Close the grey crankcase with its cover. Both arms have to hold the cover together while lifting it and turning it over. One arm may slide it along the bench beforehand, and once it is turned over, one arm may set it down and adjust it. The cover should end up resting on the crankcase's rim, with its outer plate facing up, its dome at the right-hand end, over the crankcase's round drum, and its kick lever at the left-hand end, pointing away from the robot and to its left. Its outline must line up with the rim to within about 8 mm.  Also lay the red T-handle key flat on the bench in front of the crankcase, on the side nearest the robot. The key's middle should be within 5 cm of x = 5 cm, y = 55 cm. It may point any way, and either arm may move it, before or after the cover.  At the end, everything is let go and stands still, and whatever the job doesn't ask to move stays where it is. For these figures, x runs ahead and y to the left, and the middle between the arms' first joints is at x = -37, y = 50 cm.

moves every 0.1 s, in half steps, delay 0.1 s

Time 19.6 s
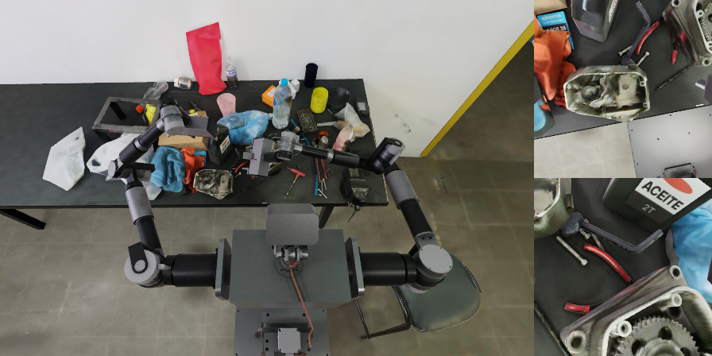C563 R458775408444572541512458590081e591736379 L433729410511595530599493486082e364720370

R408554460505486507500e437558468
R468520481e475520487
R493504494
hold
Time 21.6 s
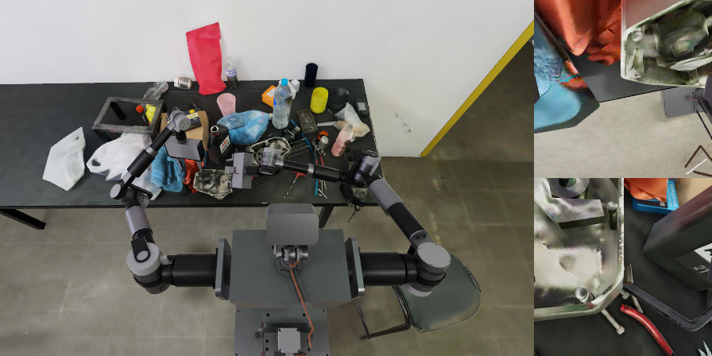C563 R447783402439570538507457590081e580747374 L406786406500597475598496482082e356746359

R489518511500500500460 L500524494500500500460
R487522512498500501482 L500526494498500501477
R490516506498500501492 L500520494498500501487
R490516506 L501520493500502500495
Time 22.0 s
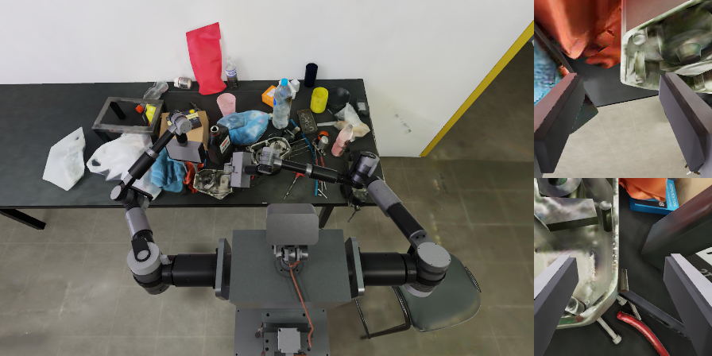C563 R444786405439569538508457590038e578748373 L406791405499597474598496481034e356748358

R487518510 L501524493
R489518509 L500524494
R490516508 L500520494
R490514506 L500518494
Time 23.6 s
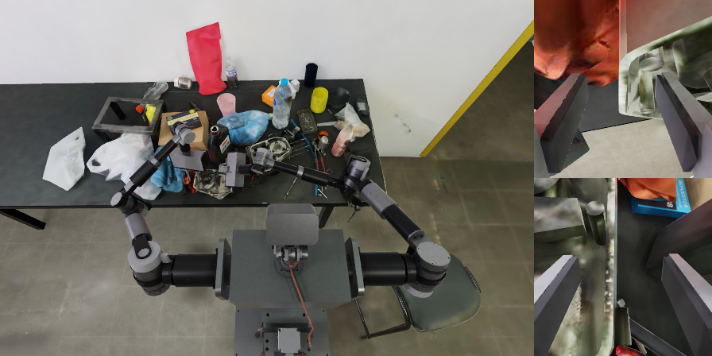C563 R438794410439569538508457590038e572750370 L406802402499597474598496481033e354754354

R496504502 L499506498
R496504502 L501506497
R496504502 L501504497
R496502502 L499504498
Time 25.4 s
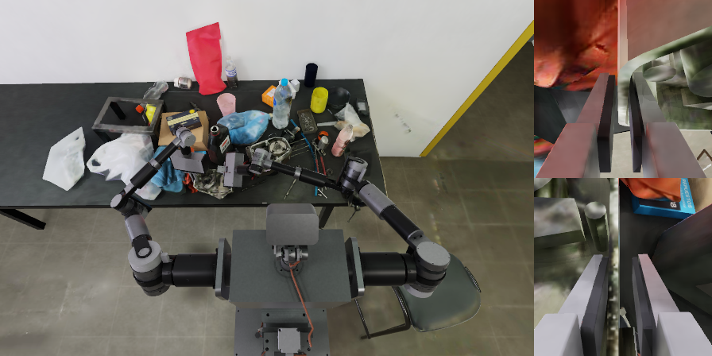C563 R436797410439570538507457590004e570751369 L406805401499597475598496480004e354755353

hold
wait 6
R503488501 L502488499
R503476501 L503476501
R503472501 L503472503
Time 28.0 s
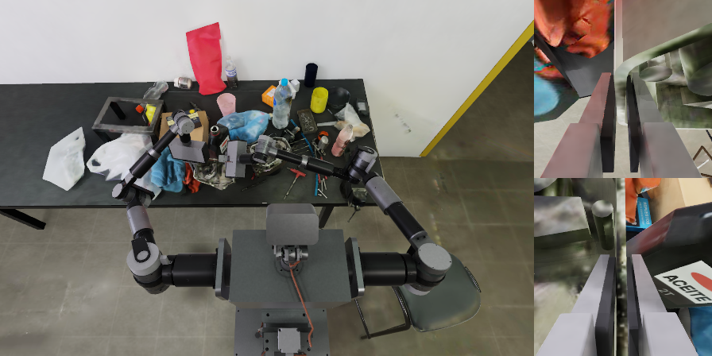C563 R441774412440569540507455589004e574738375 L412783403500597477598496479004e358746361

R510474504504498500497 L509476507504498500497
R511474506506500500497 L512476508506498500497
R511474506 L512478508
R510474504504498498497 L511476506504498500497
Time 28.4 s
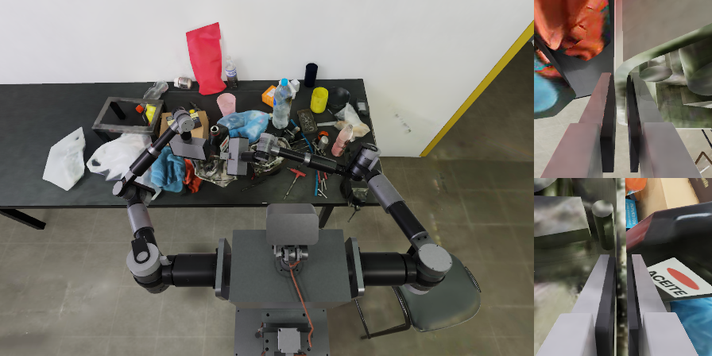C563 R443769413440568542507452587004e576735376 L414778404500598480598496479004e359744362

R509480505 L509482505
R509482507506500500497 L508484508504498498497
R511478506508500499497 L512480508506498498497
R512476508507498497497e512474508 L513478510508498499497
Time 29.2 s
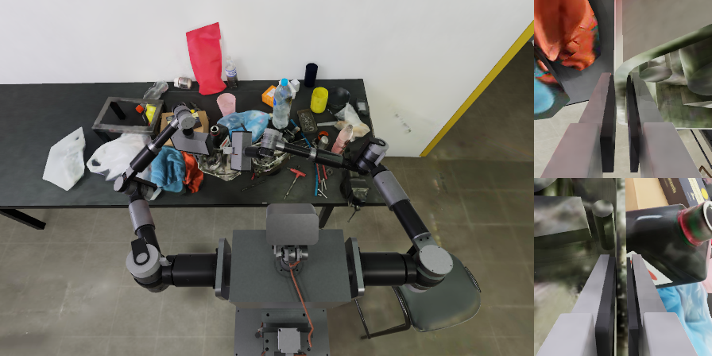C563 R449759416441565548505444583004e581728379 L419769408501599489598496480004e361739365

R509482507 L509484507
R512484508506500498497 L510484509506498500497
R513478510507500497497 L513482512508500499497
R513476510508498499497 L513480512508498499497
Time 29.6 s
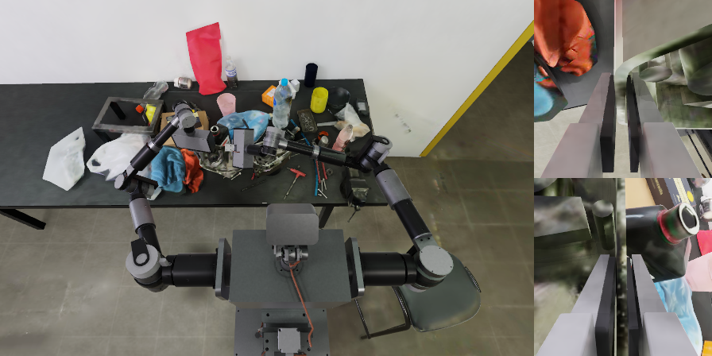C563 R451755417441563550504441580004e583726380 L421766410502600493598497480004e363738366

R513476510508498499497 L513480512508498499497
R515476509510500498497 L514480514508498499497
R515476509510500498497 L514480514508498499497
R515478509508498499497 L513480512508498499497
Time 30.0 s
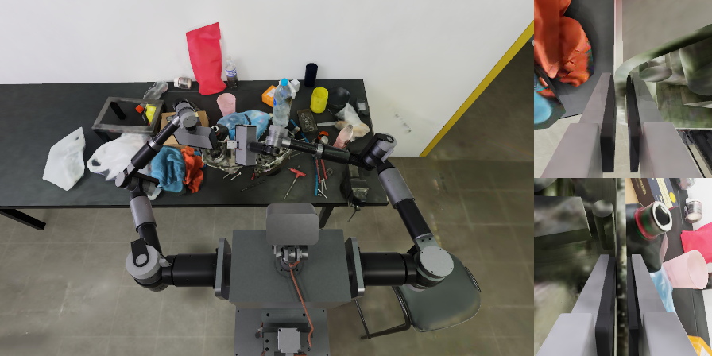C563 R453750419441561554504436577004e585723380 L424762412503600499598497480004e364736368

R510484509e512478504 L510486509506498500497
R511484511506500498497e510478504 L511488511507498497497
R514480514511500495497 L515486515510500498497
R514478514510500498497 L516484517510500498497
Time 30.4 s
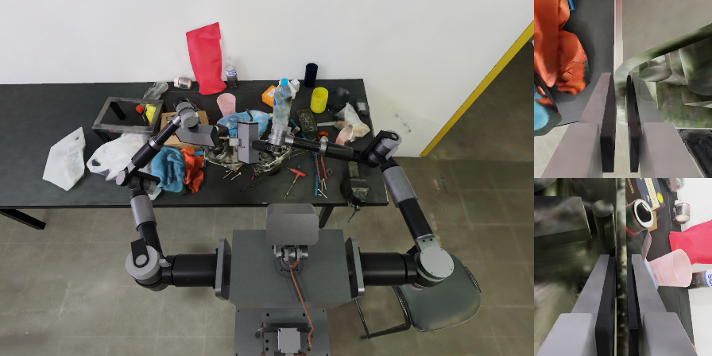C563 R456747421441558556502431573004e588719381 L427759415504600505598497481004e365734369

R516478513510498498497 L514482518510498498497
R516480513510498498497 L514482518510498498497
R515480515510500498497 L516484517510498498497
R514480514510500498497 L515484515509498501497
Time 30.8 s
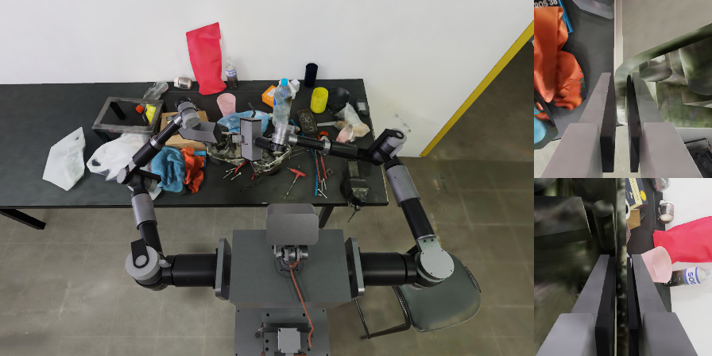C563 R459742424442555560501426568004e591717382 L430755418506599512598497481004e366733370

R514482514512498497497 L514486518511498500497
R515482515514498497497 L515488522514498497497
R515482515514498498497 L515488520514498497497
R515484515514498498497 L513488521514498498497
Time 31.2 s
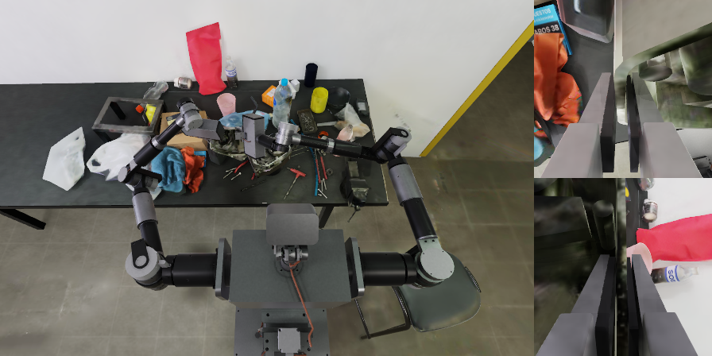C563 R462739427442549565499420560004e594715382 L434753422507597522598497482004e367732370

R515484515514500497497 L515488522514498498497
R511488511510500498497 L511492515508500499497
R511490511510498498497 L511494515510498498497
R512488514516498496497 L514492523516498496497
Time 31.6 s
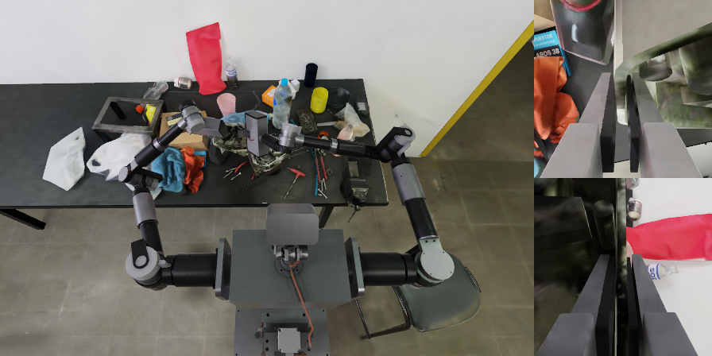C563 R465736430442544568497415553004e597714382 L437751426508595530598497483004e368732370

R513486516518500497497 L514492523516498498497
R513488516516498498497 L514492523516498498497
R511492511512498497497 L511494517512498497497
R512492513514500497497 L509496518512498497497
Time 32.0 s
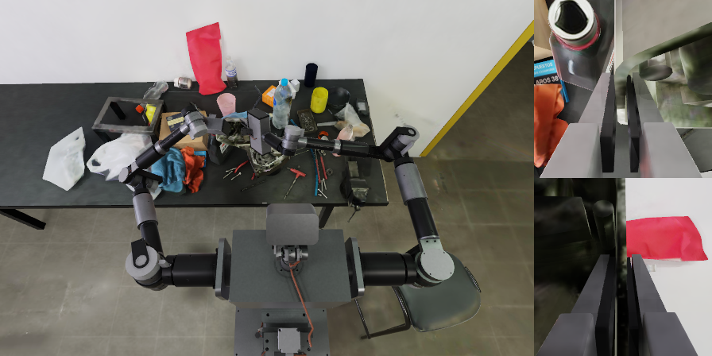C563 R467734433442537572495410543004e600713383 L439749431509591541599497483004e367734370

R512490514518498497497 L514496523516498498497
R512492514518498497497 L514496524518498497497
R512492514517500495497 L514496523518498497497
R512492513518500497497 L512496523518498497497
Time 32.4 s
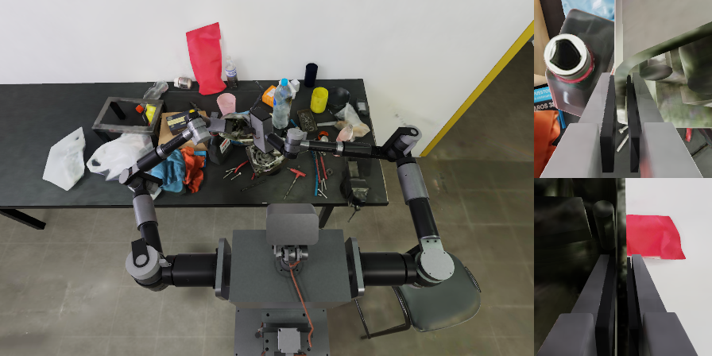C563 R470732436442529576493405530004e603714383 L442748436511584553599498484004e367736369

R512492513520498496497 L513496525520498496497
R512496514520498496497 L512498523520498496497
R509496511516498498497 L509500518516498496497
R510498509516498498497 L510498520516498498497
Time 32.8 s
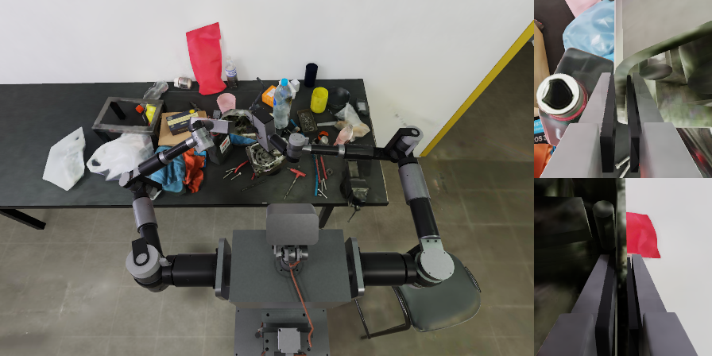C563 R472731439442517579490401514004e605715383 L445747442512574566599497484004e366740367

R512496513522500495497 L514496523521498498497
R512498513522500495497 L514500523522498495497
R507500506514498497497 L508502514514498497497
R509500505516500498497 L506500515514498498497e505530491
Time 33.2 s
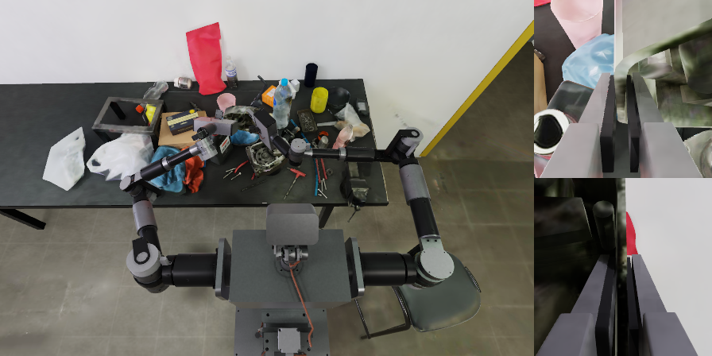C563 R474730441441509580488401502004e607718383 L447747445513566574599498485004e365744365

R510496509524500496497 L512494523524498496497e505540487
R509502507522498495497 L513500521522498495497
R510500504526498496497 L513500521526498494497
R513500505533498495497 L515498522532498493497
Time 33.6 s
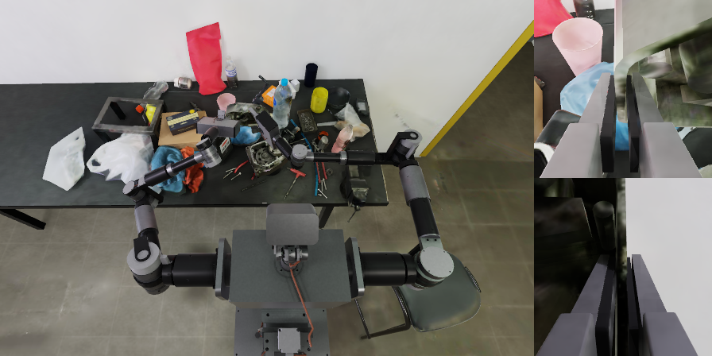C563 R476729443441494580486403482003e609722382 L450745451514549586599498485004e365751363

R509502501520500496497 L509502511518498497497
R507502497520500496497 L508500508520498496497
R508496494533498495497 L512488513534498494497e503554471
R511502489534498494497 L511496506534498494497e505562465
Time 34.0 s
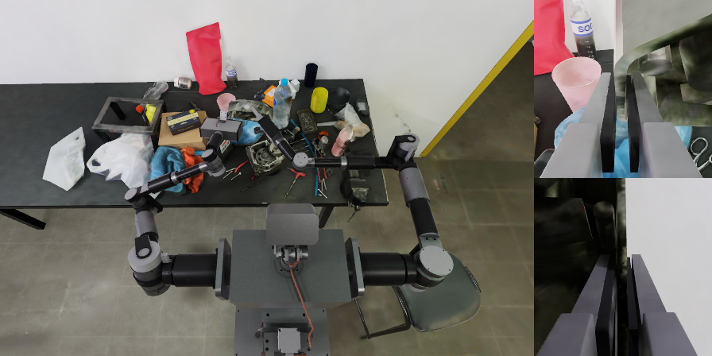C563 R478728443439479576483409462004e612728382 L452744454514529595599498486004e365759358

R510502483535498496497 L511494500533498495497
R508502477533500497497 L508492494533498495497
R506502474533500495497 L507490491532500493497
R502502484520500496497 L504496494518500497497
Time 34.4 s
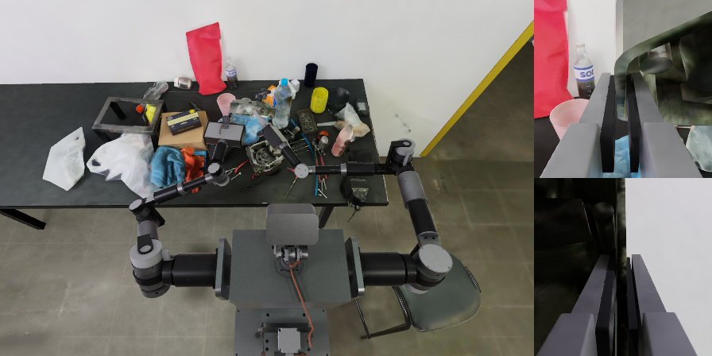C563 R480728439437461567482423439004e613735380 L454741453513502599599498487004e366769351

R502502484516500496497 L501496491516498496497
R502496473524498496497 L503484486524498495497e508536473
R503498475523500497497 L505490485522500495497e508534473
R501500476521500498497 L502490484520500496497
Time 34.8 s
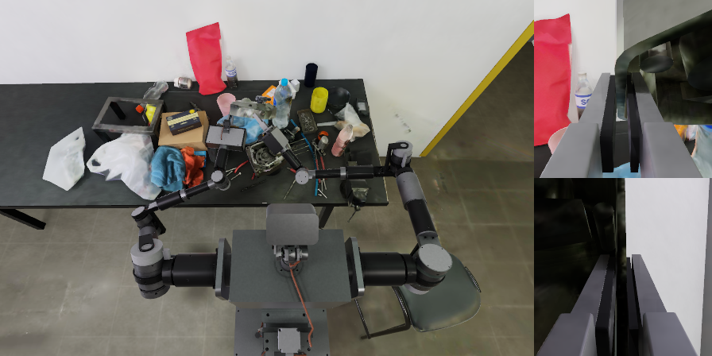C563 R481728434436453561480434428004e613737380 L455739450513487598599498487004e366775347

R500498474523500497497 L499486483522500495497
R502498473522500495497 L501488482522500495497
R501500482514500498497 L501494487514500497497
R501500482513500499497 L500492485514500497497
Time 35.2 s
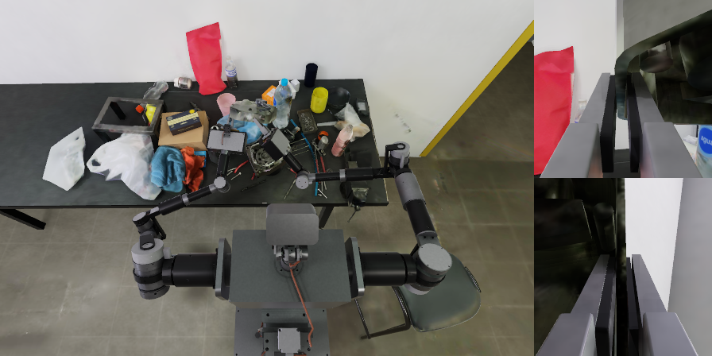C563 R481727429435446553480445419004e613738380 L455736447512473595599499487004e366779343

R500498474518500497497 L501486480517500495497
R500498474521500498497 L502486480518500497497
R499496477516500498497 L501488482518500497497
R499498477516500498497 L501490480516500496497
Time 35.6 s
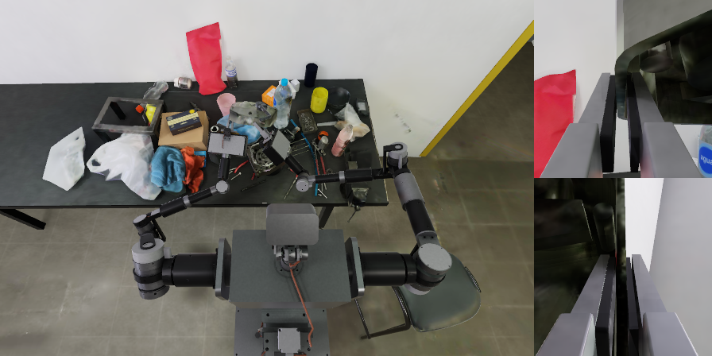C563 R481726424434440545479457412004e613739380 L455734443511460591599499487004e366780341

R500496474519500499497 L499486477516500498497
R499498472518500497497 L499486477518500497497
R499498472516500498497 L500486478517502495497
R500496474516500498497 L502488478516502498497
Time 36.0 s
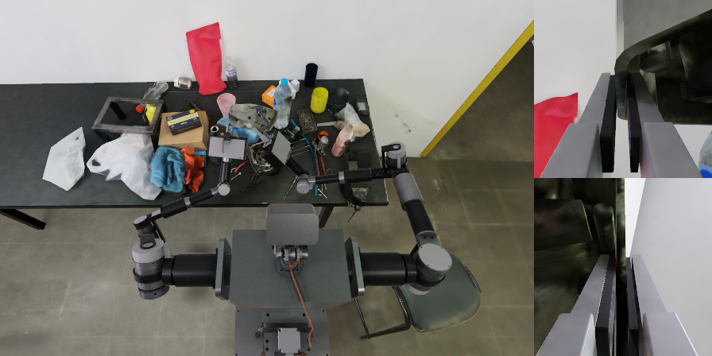C563 R481726418433436536479470407004e612738380 L455731438510448585599499487004e366781341

R500498478514500498497 L500488478514500497497
R499498481513500499497 L501490482514500497497
R499498481513500499497 L502490484512502497497
R499498483513500499497 L500490485510500498497
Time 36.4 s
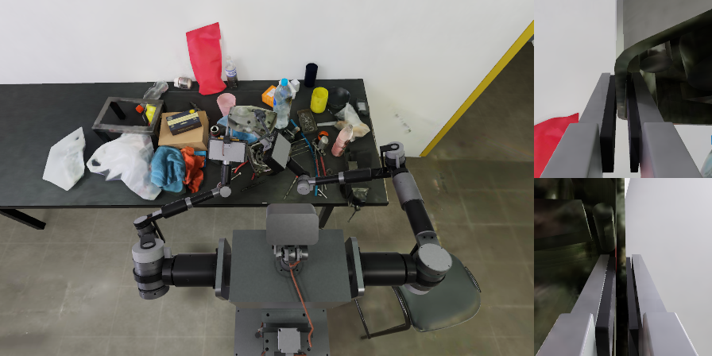C563 R481725414432433529479480404004e612738380 L455728434509439579599499488004e367781341

R500498485510500498497 L498492486510500498497
R500498489 L501494491506502498497
R501498491506500500497 L501494491506502498497
R500498489508500499497 L500494489507502497497
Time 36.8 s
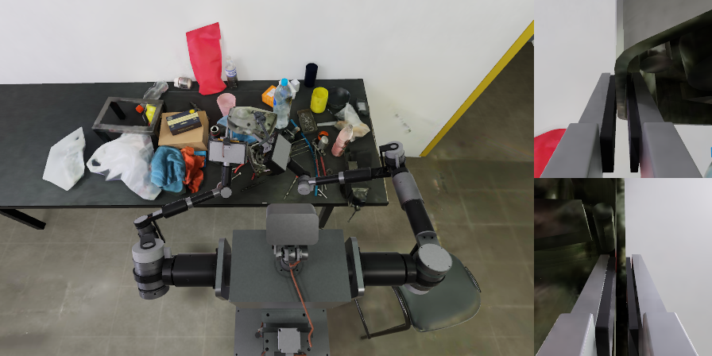C563 R481725411431432525480486403004e611737380 L455727431509435575599500488004e367781341

R501498491506502500497 L499494492506502498497
R501498491506502500497 L501494491506502498497
R499498492506500500497 L501494491506502498497
R500498494 L499494492506500498497
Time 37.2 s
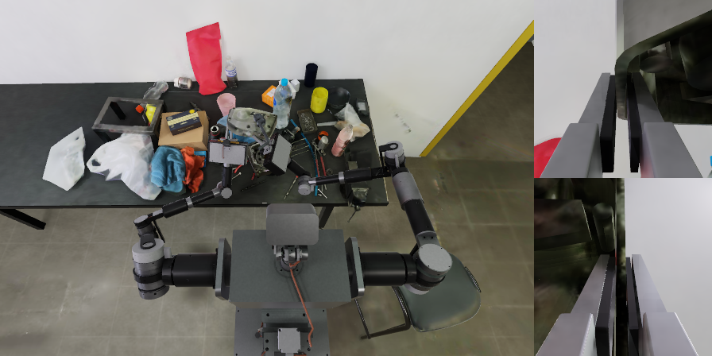C563 R480725409431431522479490403004e611737380 L455726429509431572599500488004e367781341

R500498494504500500497 L500494494
R500498494 L501496493504502498497
R500498494504500500497 L500496494
R501498493 L500496496504502498497
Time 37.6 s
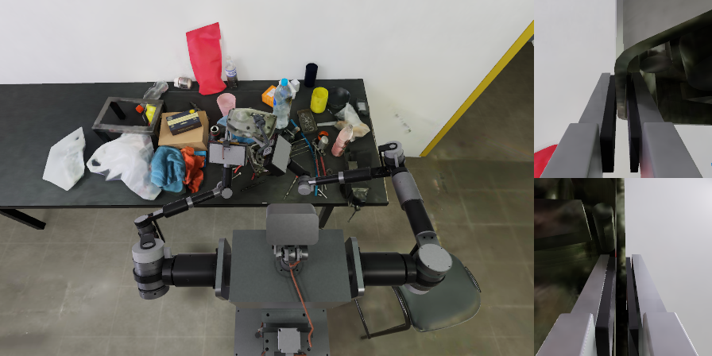C563 R480725408431431520480493402004e611736380 L455725428508429570599500488004e367781341

R500498496504502498497 L500496496
R500498496 L500496496504502498497
R500498496504500500497 L500496496
R500500496 L500498496504500498497
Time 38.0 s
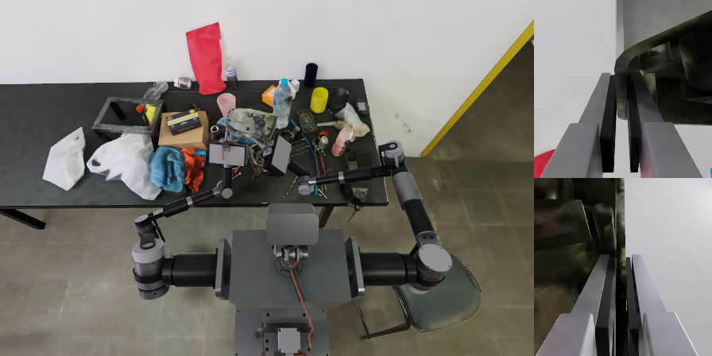C563 R480724407430431518479495402004e611736381 L455725427508428569599500488004e367781342

R500498496 L500496494
R500498496504500500497 L500496496
R500498496 L500496496504502498497
R500498496 L500496496
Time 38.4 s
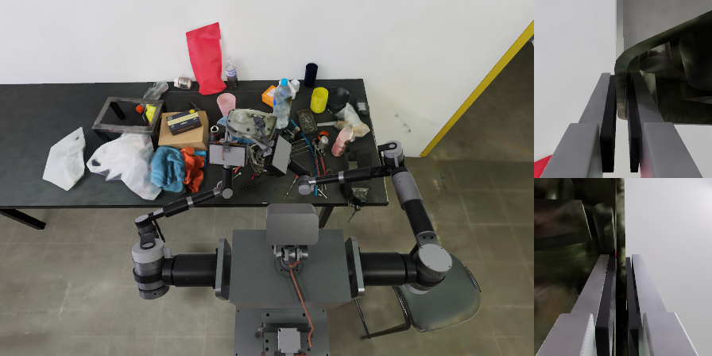C563 R480724406430430517479497402004e611736381 L455724426508426567599500488004e367781342

R500498496504502498497 L500496496504502498497
R500498496 L500498496
hold
hold
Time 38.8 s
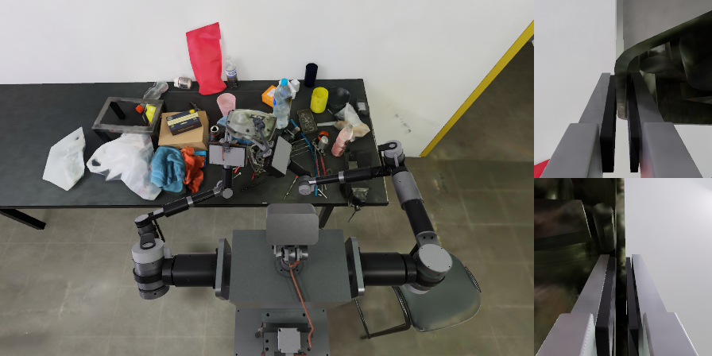C563 R480724405430431516479499402004e611735381 L455724425508425566599499487004e367781342

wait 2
L500498500500500500523
L500500500500500500523
L500500500500498500506
hold
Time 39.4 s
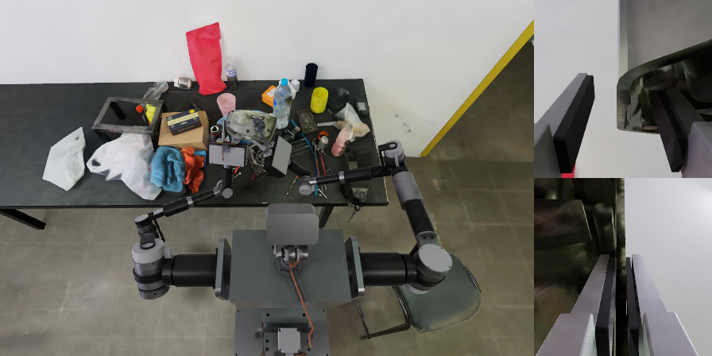C563 R480725405429431516480498402004e611735381 L455723425507425566599498487027e367781342

hold
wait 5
L496530476e493510483
L490586428e484530450
L491596421e483532442
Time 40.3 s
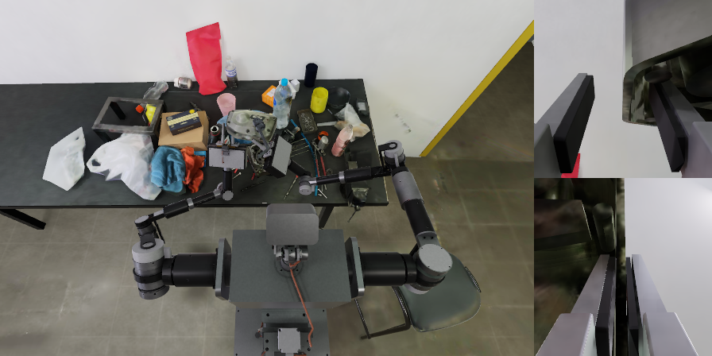C563 R480725405430431516479498402004e611735381 L453731418506424565599498488027e367783339

L497550462e492516471
L500510494
hold
hold
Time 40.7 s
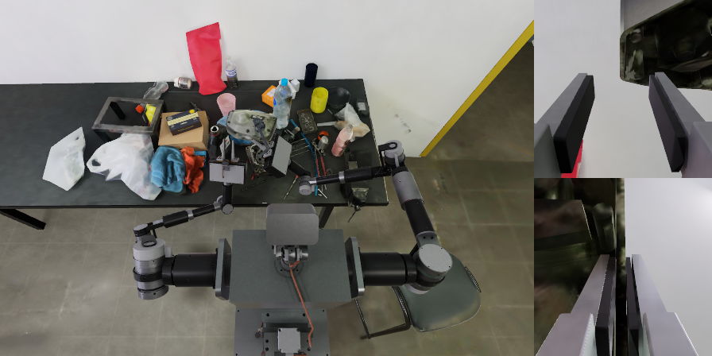C563 R480725405430431516479498402004e611735381 L453738413507425566599498488027e365785334

hold
L499498503e498498501
L492496512497498499500e498494505
L484492524495496498500e496490510
L478486535493494499500e495486513
L471482544490490497500e494482518
L466480553485488495500e494478522
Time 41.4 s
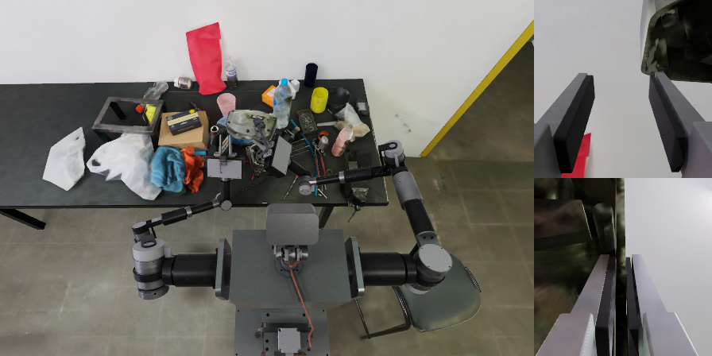C563 R480725405430431516479498402004e611735381 L448735421502429571600496493027e364782337

L462478559483490496500e491474525
L456476561483490496500e487470527
L453476565481488495500e490466528
L456476566479488496500e491464530
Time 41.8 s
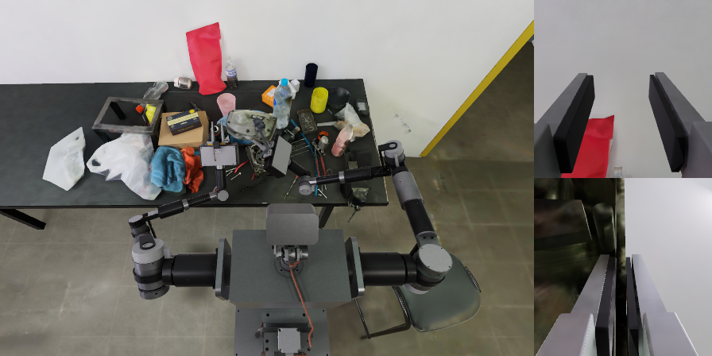C563 R480725405430431516479498402004e611735381 L439731435493441580600492503027e362776342

L456476566479488496500e489460531
L455476564476490495500e489456531
L460478560474492495500e486454529
L463482556473494498500e485452528
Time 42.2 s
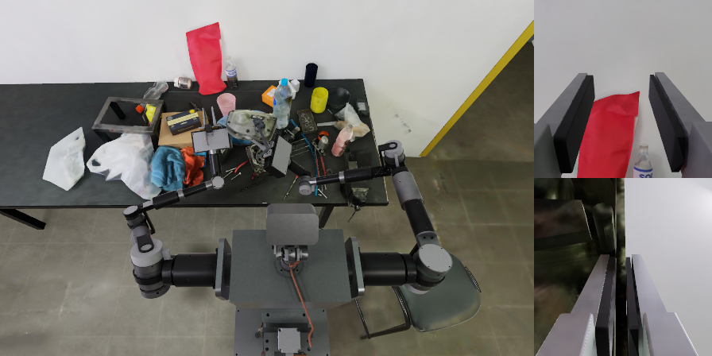C563 R480725405430431516479498402004e611735381 L429728449484458589599490513027e359767348

L467482550473496498500e485450526
L473484544472496496500e488450524
L479486539473498498500e488450524
L485486532473502498500e486450519
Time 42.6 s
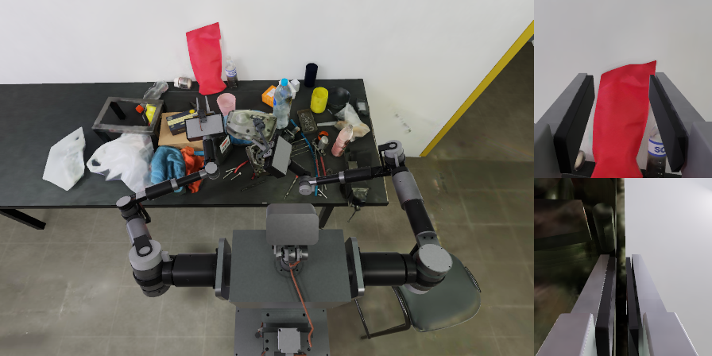C563 R480725405430431516479498402004e611735381 L423726459482480596598492517027e356757353

L490488523473504498500e485450517
L496490517476504499500e486450514
L498492512477506501500e487454512
L502492506477508501500e489456509
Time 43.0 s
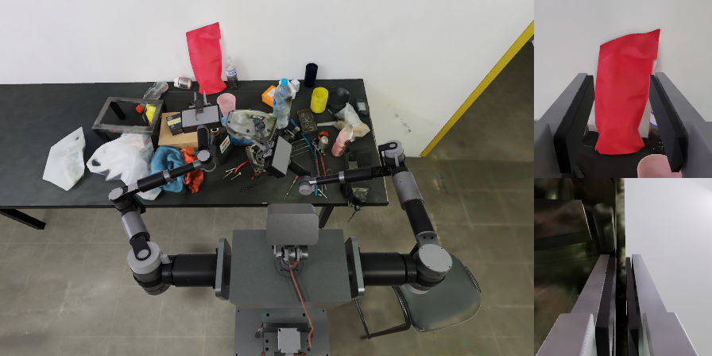C563 R480725405430431516479498402004e611735381 L422726464485500599599495515027e353746357

L507492501478508500500e490458508
L510492498483508501500e492462508
L510494494485508500500e492466506
L510496492485508500500e493468505
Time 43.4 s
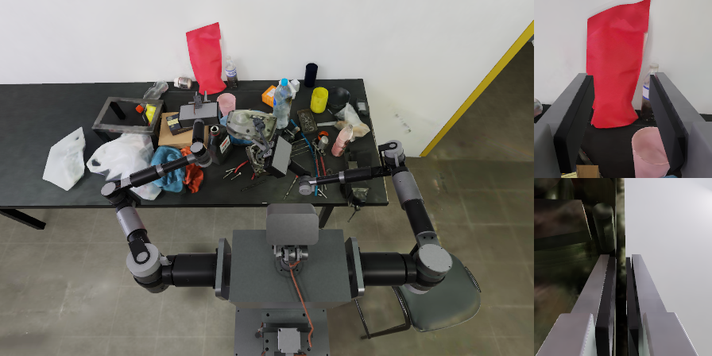C563 R480725405430431516479498402004e611735381 L424725463492516598600497509027e351738358

L510494492487506501500e495474504
L508494494492504501500e497480503
L507496495494504500500e496486502
L503498497e497492499
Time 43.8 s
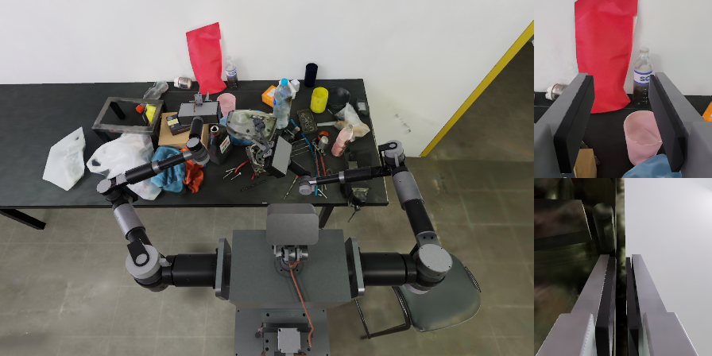C563 R480725405430431516479498402004e611735381 L426725462496524597600498505027e350734358

Le498496501
hold
hold
hold
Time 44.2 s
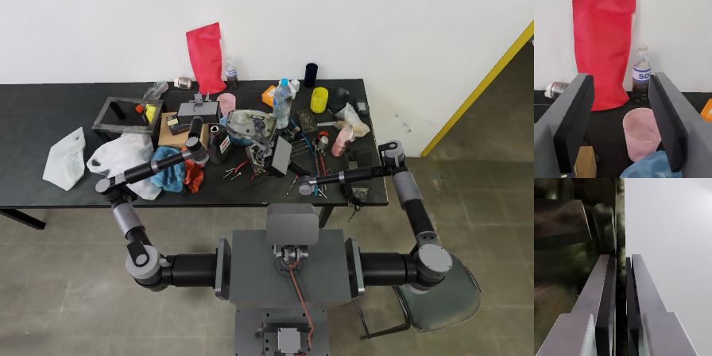C563 R480725405430431516479498402004e611735381 L426724462496524597600498505027e351732360

hold
L499498503e503498503
L496492512494496502500e513492512
L495484524489492505500e529482527
L497476534485490506500e541472537
L502470536481490506500e555464544
L512464530474492506500e567454548
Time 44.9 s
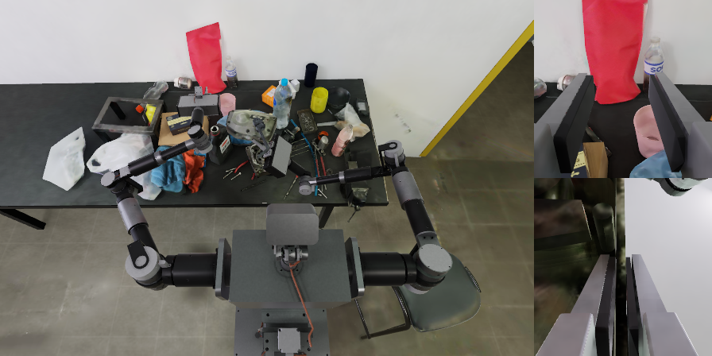C563 R480725405430431516479498402004e611735381 L425721468488535593599504512027e360727366

L527462519468494507500e580444552
L545460505462498507500e591434549
L564460487456506508500e598426544
L584458463453516506500e603420535
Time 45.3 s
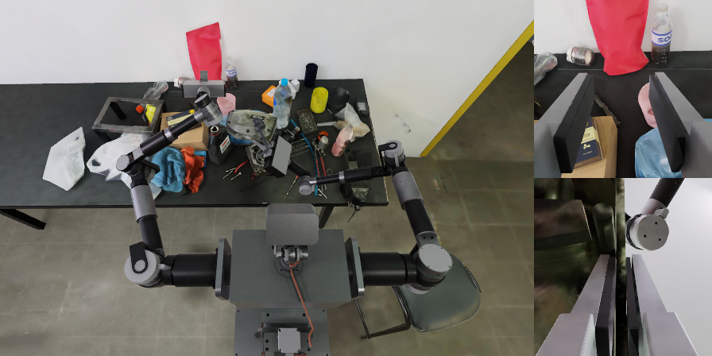C563 R480725405430431516479498402004e611735381 L433714469483561578598515510027e378713375

L600458439450524505500e608418525
L614458419447530507500e612414514
L622454398447538507500e614414505
L622452382448544506500e610420494
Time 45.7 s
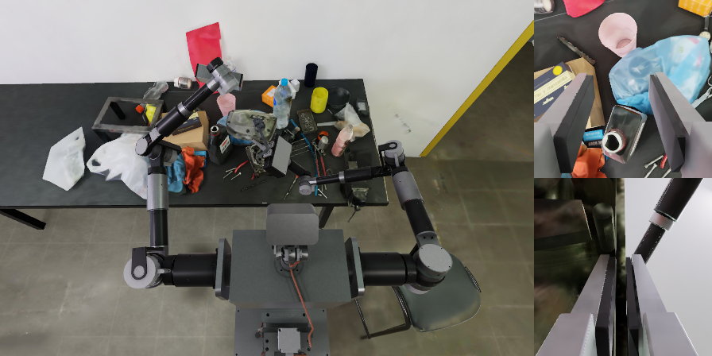C563 R480725405430431516479498402004e611735381 L455707452493587549596519480027e400696379

L615454375453546506500e602428486
L603456373457548505500e593436479
L588460377461546505500e583444476
L572464390467540505500e574454474
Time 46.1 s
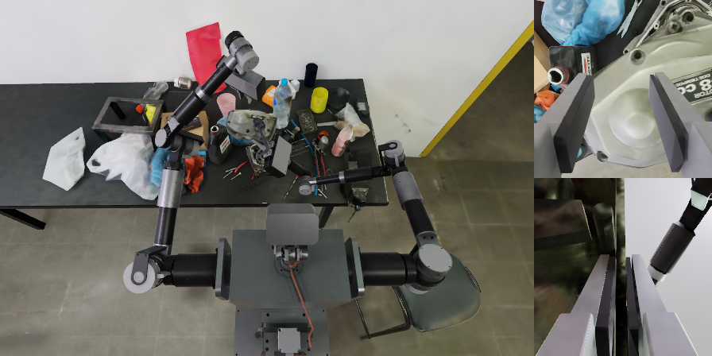C563 R480725405430431516479498402004e611735381 L477698425500599517581510442027e420683376

L556470410473534503500e559464476
L539478432481526501500e543476482
L522486463490514502500e524486490
L508496488496504502500e511494495
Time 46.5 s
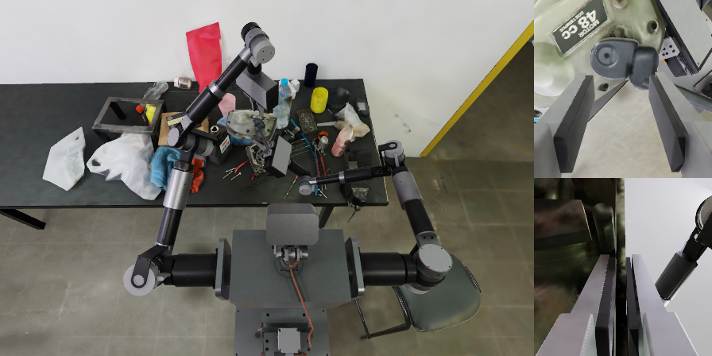C563 R480725405430431516479498402004e611735381 L486694410500600502567501426027e430677372

hold
hold
hold
hold
L501512502500500500540
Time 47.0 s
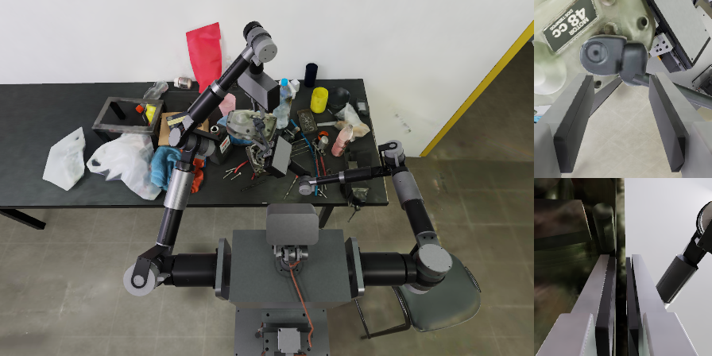C563 R480725405430431516479498402004e611735381 L486694410500600501567501426027e431677372

L498522505500500500540
L499516503500500500528
L497518503499500498515
L498522505e479506507
